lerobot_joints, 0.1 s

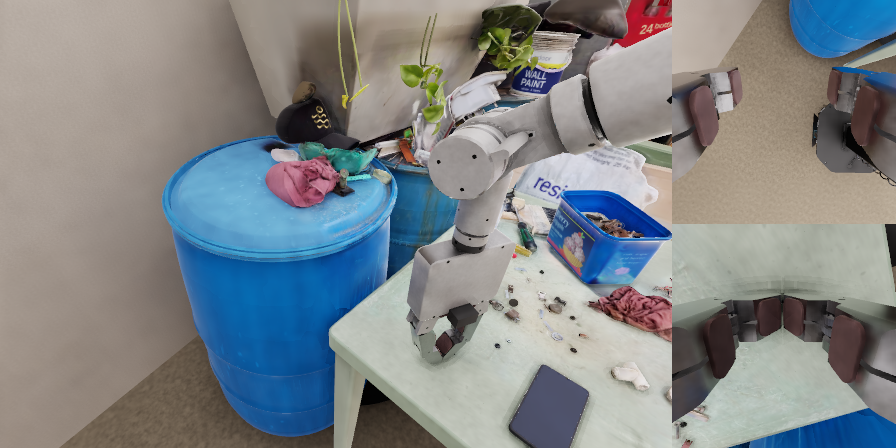R joints 39 92 128 86 144 -55 30, 435 -198 4, 1 0 -100, -30 95 -1, 12. L joints -80 22 18 -103 55 -124 136, 267 511 272, 30 -2 -96, 0 -100 2, 102. Torso joints 24. Base. Camera 56 -1 578, 83 0 -56, 0 -100 0
{"right_j1.pos": 38.8, "right_j2.pos": 91.6, "right_j3.pos": 127.8, "right_j4.pos": 85.7, "right_j5.pos": 144.4, "right_j6.pos": -54.6, "right_j7.pos": 29.6, "right_grip.pos": 12, "left_j1.pos": -80.4, "left_j2.pos": 21.8, "left_j3.pos": 17.8, "left_j4.pos": -102.6, "left_j5.pos": 54.5, "left_j6.pos": -123.5, "left_j7.pos": 135.7, "left_grip.pos": 100, "t1.pos": 24.0, "forward.pos": 0.0, "left.pos": 0.0, "turn_left.pos": 0.0}

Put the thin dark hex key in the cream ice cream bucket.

{"right_j1.pos": 38.6, "right_j2.pos": 92.5, "right_j3.pos": 128.3, "right_j4.pos": 84.9, "right_j5.pos": 144.6, "right_j6.pos": -54.8, "right_j7.pos": 30.2, "right_grip.pos": 12, "left_j1.pos": -80.4, "left_j2.pos": 21.8, "left_j3.pos": 17.8, "left_j4.pos": -102.6, "left_j5.pos": 54.5, "left_j6.pos": -123.5, "left_j7.pos": 135.7, "left_grip.pos": 100, "t1.pos": 24.0, "forward.pos": 0.0, "left.pos": 0.0, "turn_left.pos": 0.0}
